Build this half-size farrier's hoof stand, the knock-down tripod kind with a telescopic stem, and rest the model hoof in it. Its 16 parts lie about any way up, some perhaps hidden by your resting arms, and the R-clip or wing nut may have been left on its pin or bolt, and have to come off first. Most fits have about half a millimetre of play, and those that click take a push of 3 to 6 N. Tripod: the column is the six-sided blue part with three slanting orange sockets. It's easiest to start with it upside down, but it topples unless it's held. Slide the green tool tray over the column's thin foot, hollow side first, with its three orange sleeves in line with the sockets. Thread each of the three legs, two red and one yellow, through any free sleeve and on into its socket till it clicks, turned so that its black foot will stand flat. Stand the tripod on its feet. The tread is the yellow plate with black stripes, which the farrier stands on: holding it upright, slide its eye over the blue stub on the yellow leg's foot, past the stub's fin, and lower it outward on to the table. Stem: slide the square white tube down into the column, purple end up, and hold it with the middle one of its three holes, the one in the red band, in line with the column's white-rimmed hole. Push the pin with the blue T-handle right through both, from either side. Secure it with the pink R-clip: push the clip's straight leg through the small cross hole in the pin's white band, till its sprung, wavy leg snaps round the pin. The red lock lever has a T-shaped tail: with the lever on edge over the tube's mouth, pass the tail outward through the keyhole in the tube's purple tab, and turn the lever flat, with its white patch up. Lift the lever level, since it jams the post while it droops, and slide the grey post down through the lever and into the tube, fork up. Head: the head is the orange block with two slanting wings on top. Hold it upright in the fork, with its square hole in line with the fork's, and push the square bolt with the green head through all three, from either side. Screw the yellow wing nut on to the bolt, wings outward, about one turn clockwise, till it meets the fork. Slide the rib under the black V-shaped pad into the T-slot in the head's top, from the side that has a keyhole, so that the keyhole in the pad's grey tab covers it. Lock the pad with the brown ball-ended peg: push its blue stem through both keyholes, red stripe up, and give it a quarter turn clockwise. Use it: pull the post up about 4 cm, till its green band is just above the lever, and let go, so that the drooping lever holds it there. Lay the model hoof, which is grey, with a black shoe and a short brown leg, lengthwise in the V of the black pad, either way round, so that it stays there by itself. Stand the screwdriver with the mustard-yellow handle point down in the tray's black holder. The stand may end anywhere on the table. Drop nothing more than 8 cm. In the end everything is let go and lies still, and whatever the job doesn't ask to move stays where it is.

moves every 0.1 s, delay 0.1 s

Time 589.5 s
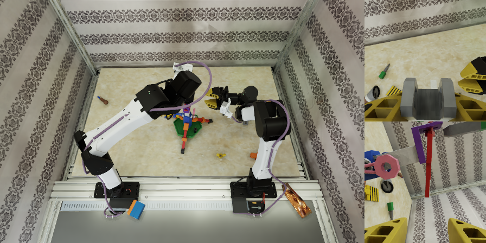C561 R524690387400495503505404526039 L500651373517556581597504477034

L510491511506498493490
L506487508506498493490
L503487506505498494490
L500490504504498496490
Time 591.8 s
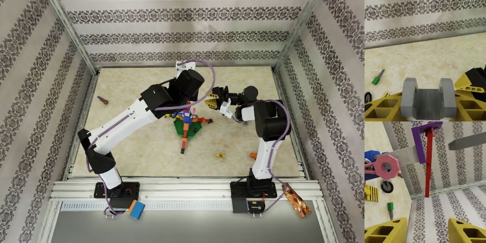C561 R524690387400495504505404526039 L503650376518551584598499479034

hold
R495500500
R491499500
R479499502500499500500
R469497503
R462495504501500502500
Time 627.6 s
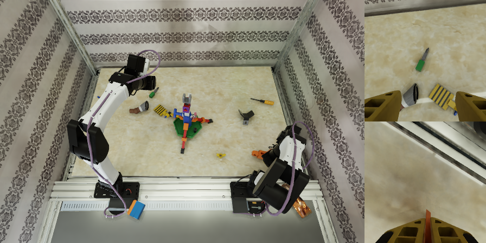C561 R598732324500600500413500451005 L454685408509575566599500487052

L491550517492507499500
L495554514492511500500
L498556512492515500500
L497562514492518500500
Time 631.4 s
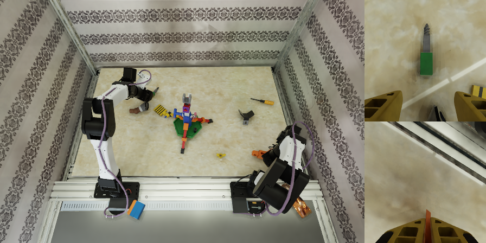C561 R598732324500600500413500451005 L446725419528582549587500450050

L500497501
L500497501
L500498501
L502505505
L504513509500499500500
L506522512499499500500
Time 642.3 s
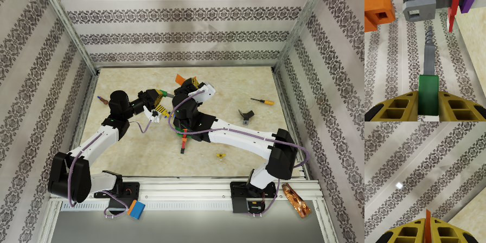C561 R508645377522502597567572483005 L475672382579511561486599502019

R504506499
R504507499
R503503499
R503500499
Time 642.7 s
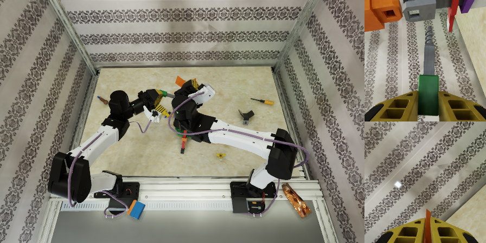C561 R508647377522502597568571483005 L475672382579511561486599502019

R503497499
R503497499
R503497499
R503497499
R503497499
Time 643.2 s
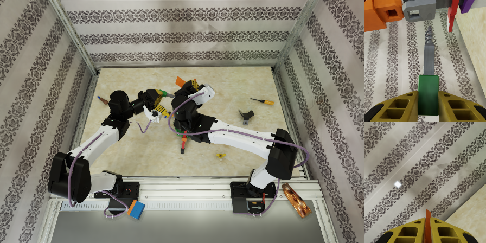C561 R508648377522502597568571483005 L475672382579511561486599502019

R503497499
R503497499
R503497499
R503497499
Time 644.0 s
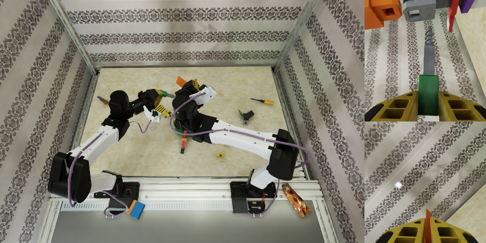C561 R509647376522503597567573483005 L475672382579511561486599502019

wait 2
R500501501
R501502501
R501503501
R501503502
R501502501
hold
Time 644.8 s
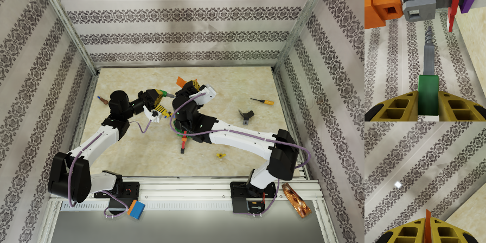C561 R509648376522503597567572482005 L475672382579511561486599502019

hold
hold
hold
hold
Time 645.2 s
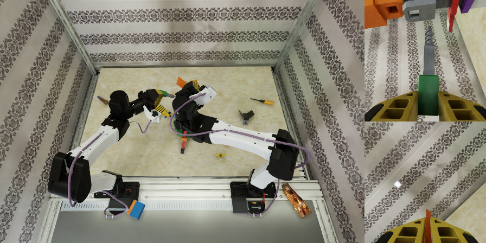C561 R509648376522503597567572482005 L475672382579511561486599502019

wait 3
R500500501
hold
R500502501500500502497
R500503501
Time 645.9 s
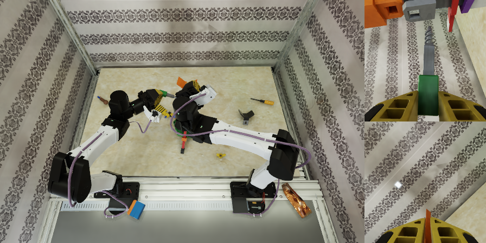C561 R509648376522503597567572483005 L475672382579511561486599502019

R500504501
R500506501
R500507501
R500506501
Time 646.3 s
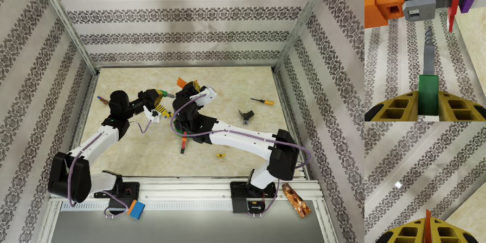C561 R509649376522503597566573482005 L475672382579511561486599502019

R500504501
R500502501
hold
hold
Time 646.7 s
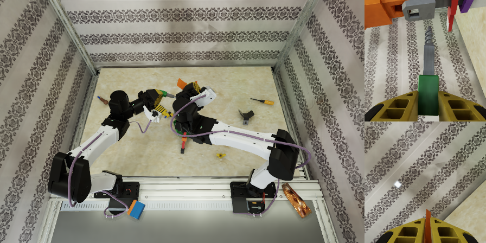C561 R509650376523503597567572482005 L475672382579511561486599501019

hold
hold
hold
R500503500
R500504500
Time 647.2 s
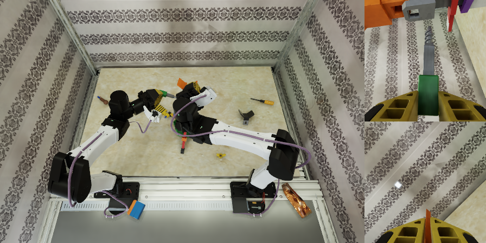C561 R509650376523503597566573482005 L475672382579511561486599501019

R499505500
R499504500
R499504500
R499506500
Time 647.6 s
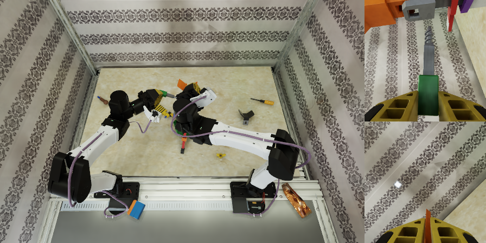C561 R509652376522503597566573482005 L475672382579511561486599501019

R499507500
R499508500
R499506500
R499505500
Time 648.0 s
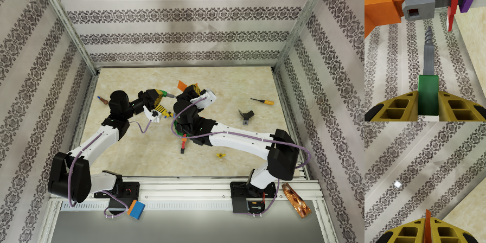C561 R509654376522503597566573482005 L475672382579511561486599501019

R499503500
R499503500
R499502501
hold
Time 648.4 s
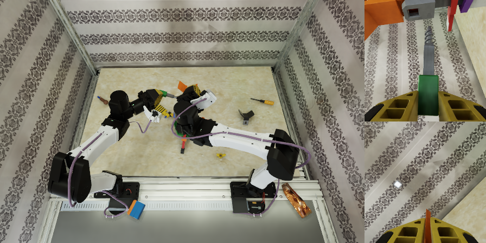C561 R510654376522503597566573483005 L475672382579511561486599501019

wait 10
R500501500
hold
R500502500500500500497
hold
hold
hold
hold
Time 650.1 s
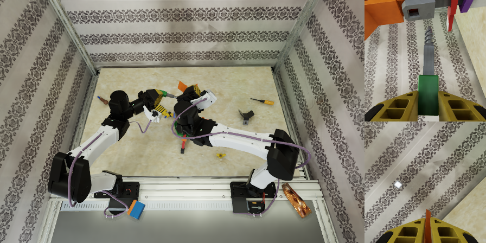C561 R510654376522503597565574483005 L475672382579511561486599501019

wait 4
L500499500499501495490
L501498500498502491490
L502497500499503487490
L503493499500504484490
L502489498502504487490
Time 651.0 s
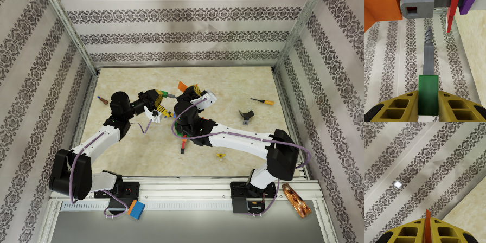C561 R510655376522503597565574483005 L475675383579509560492600496019

L501485497504504491490
L500484496505503494490
L500488496505503496490
L500491496504503498490
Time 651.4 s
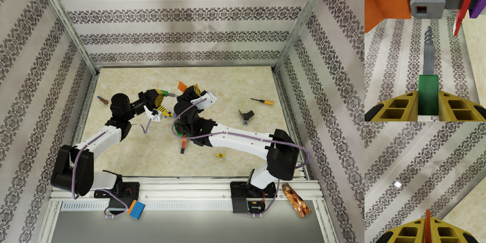C561 R510655376522503597565574483005 L476674383580503560500600495019

L500493496504502498490
L500496497503502499490
L500497497
L500498499
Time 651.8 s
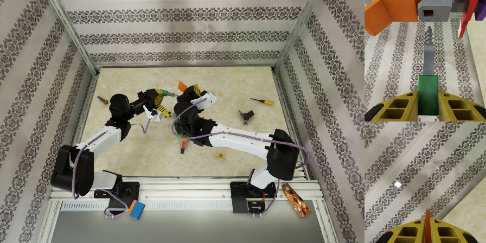C561 R510655376522503597565574483005 L476672382581500558501600498019

hold
hold
hold
hold
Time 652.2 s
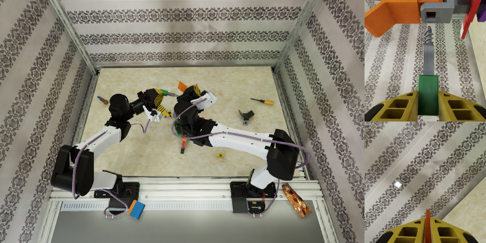C561 R510655376522503597565574483005 L476671382582499557502600499019

L501501500
L502501500
L504501500
L506501499
L507501499
L507501499
L506501500
L503501501
L502501502
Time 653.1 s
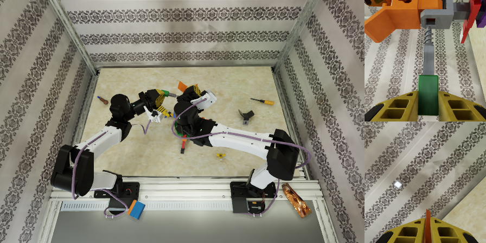C561 R510655376522503597565574483005 L477671381583499556502600499018

L502501502
L502501502
L501501502
L500501502
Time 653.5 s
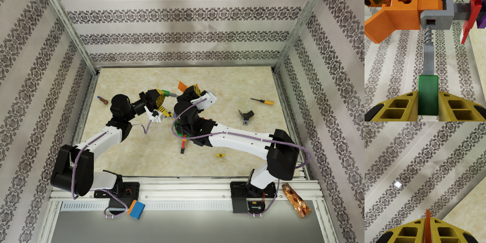C561 R510655376522503597565574483005 L478671381582499557502600499018

hold
hold
hold
hold
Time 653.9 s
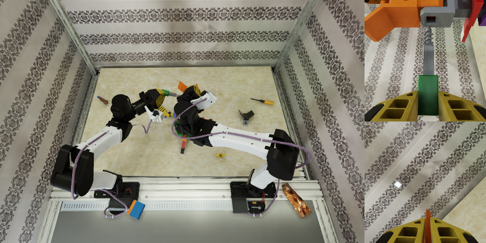C561 R510655376522503597565574483005 L477671382581499558502600499019

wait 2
L501501500
L502501500
L503501499
L504500499
L504500500
L503500500
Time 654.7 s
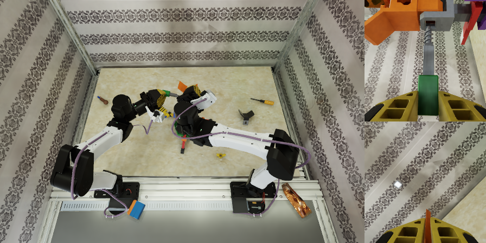C561 R510655376522503597565574483005 L479672381582499557502600499019

L503500501
L503500501
L503500501
L503500501
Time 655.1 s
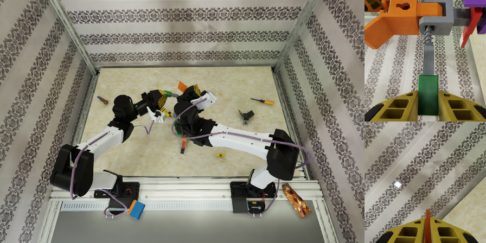C561 R510655376522503597565574483005 L480672381582499557502600499019

L504500501
L504500501
L503500501
L501499502
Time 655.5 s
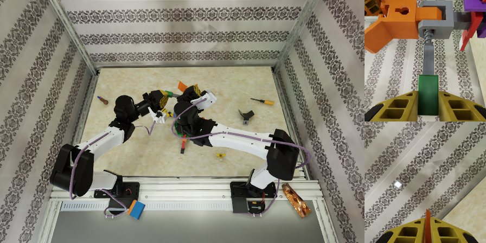C561 R510655376522503597565574483005 L481672380582500557502600499019

L501499502
hold
hold
L501498501
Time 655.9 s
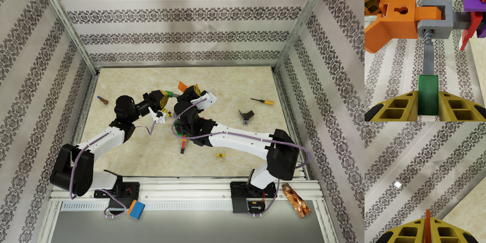C561 R510655376522503597565574483005 L481672380582500558501600498019

L500498501
L500497501
L500497501
L500497501
L500497501
L500497501
L500497500
L500497500
L500498500
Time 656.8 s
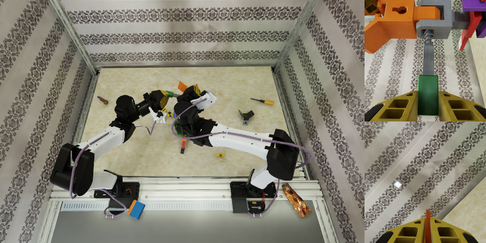C561 R510655376522503597565574483005 L481672381582500558501600499019

L500498500
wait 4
L501499500
L502499499
L504499499
L505499498
L505499499
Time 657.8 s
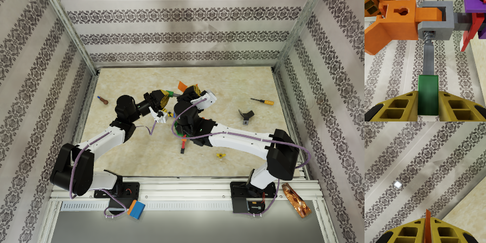C561 R510655376522503597565574483005 L482672380582500558501600499019

L505500499
L505500499
L506500499
L507500499
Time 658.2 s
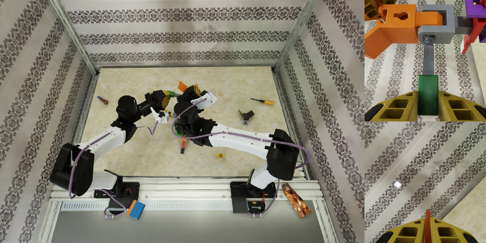C561 R510655376523503597565574483005 L483672380581500558501600499019

L507500498
L508500498
L507500498
L508500498
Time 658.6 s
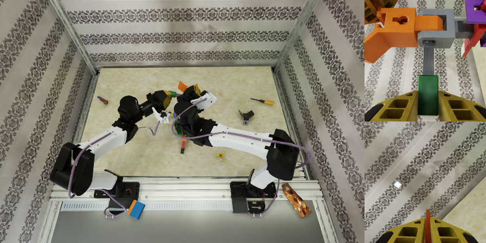C561 R510655376523503597565574483005 L485672380581500559501600499019

L507500498
L508500497
L506500498
L505500498
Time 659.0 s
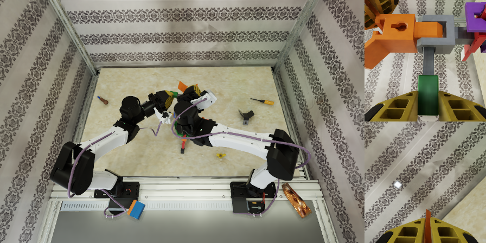C561 R510655376523503597565574483005 L487672380581500559501600499019

L503499499
L503500499
L502500499
L502500499
L502500499
L502499499
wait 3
L501499499
L502499499499500501490
L504499498498499501490
L505499497496499502490
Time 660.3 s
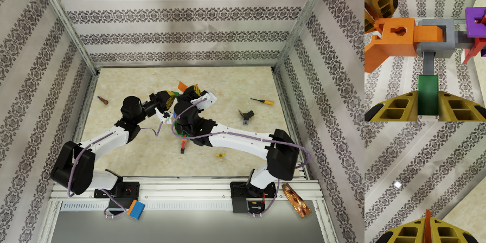C561 R510655376523503597565574483005 L488672379581500558501600499019

L505499497496499501490
L505499496497499501490
L505500496
L506499496
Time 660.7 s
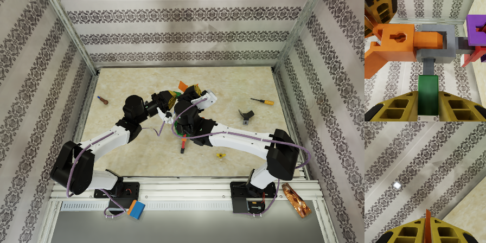C561 R510655376523503597565574482005 L490672379581502559500600497019

L506499496
L506499497
L506500497
L507500497
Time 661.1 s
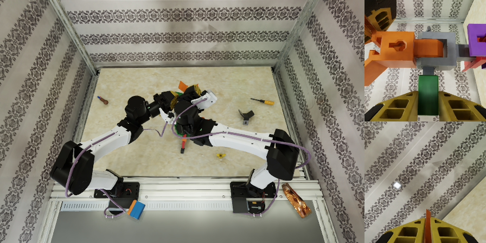C561 R510655376523503597565574482005 L492672378580503560499600496019

L506500497
L504500497
L502500498
L502500498
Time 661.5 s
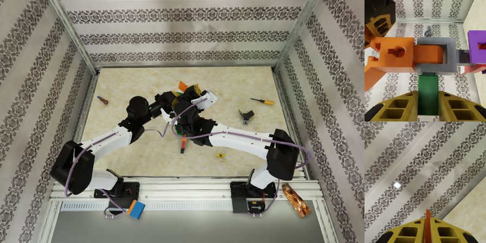C561 R510655376523503597565574482005 L493672378580503560499600496019

L501500498
L501500498
L501500498
L501500498
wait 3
R500500500500500500532
R500500500500500500531
R500500500500500500521
hold
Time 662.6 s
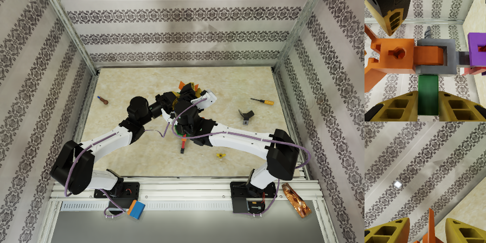C561 R510655376522503597565574483034 L494672378580503560499600496019

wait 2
R502498495
R503497491
R504493481
R505490470
R507484464498497497500
R510480463497494495500
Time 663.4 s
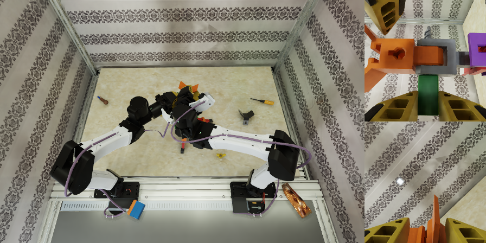C561 R507654372518503598566574485034 L494672378580503560499600495019

R512479465493489491500
R510481466489484487500
R512488467485479483500
R516496466481477481500
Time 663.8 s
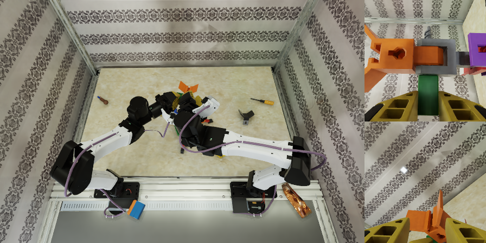C561 R507648361506508599572569490034 L494672378580503560499600495019

R521519473478479476540
R522537480475481473540
R523560492473485470521
R523572500472487470500
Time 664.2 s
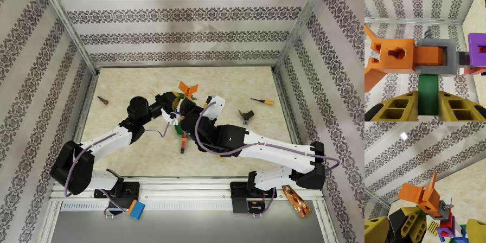C561 R510652354488529595585552495074 L494672378580504560499600495019

R529578502470490471500
R530582498469489471500
R531579491467488474500
R532579487466488477500
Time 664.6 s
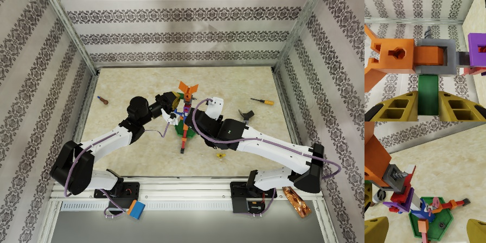C561 R518675357491558581596528491074 L494672378580504560499600495019

R535576479464489480500
R537573474462489482500
R537566466461490486500
R537562461460491489500
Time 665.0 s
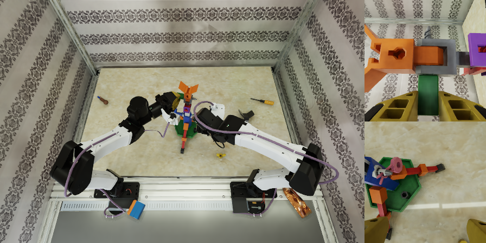C561 R528698354498583556599509491074 L494672378580504559499600495019

R535554454460493493500
R533548450460494496500
R527536452465495498500
R522526456470496500500
